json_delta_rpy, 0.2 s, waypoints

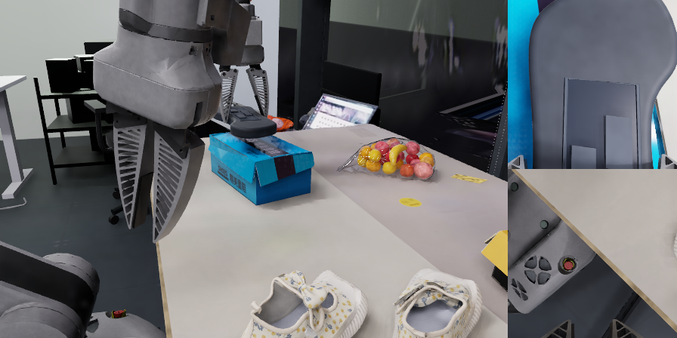R 326 -339 176, -17 12 -98, 76 -61 -21, 23. L 490 207 149, 3 -15 -99, -98 -17 0, 84. Camera 372 -697 358, 14 93 -35, 99 -15 0

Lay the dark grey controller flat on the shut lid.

{"right": {"position": {"x": 0.1, "y": 0.3, "z": 0.0}, "grip": 0.20}, "left": {"position": {"x": 7.1, "y": -7.9, "z": -8.7}, "rotation": {"roll": 0.5, "pitch": 0.4, "yaw": 5.1}, "grip": 0.61}}
